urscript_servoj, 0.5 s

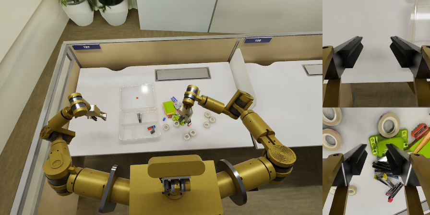R joints -24 82 29 -72 49 105 -67, 425 -141 71, 14 -5 -99, 71 70 7, 34. L joints 25 46 -44 -108 -70 117 -65, 432 443 152, 13 -1 -99, -1 -100 1, 50. Camera -86 43 1266, 46 -2 -89, -5 -100 -1
servoj([-0.4224, 1.4350, 0.5141, -1.2626, 0.8490, 1.8407, -1.1732]) # right
rq_move(159) # right
servoj([0.4447, 0.8045, -0.7614, -1.8871, -1.2288, 2.0370, -1.1340]) # left
rq_move(114) # left

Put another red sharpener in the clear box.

servoj([-0.4374, 1.3384, 0.4961, -1.3644, 0.8693, 1.9044, -1.2472]) # right
rq_move(153) # right
rq_move(111) # left
